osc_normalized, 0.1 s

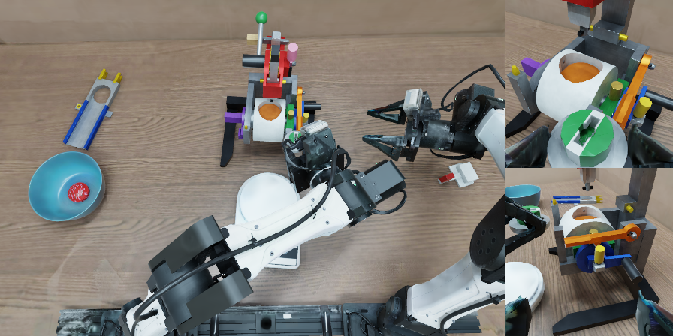R 370 -214 200, 30 92 -25, 95 -31 -1, 59. L 343 -64 189, 86 36 -36, 40 -92 4, 47. Camera 65 26 792, 35 0 -94, -3 -100 -1

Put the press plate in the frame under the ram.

[0.000, 0.000, 0.000, 0.000, 0.000, 0.000, -0.31, 0.034, 0.019, -0.007, 0.000, 0.008, 0.003, 0.94]
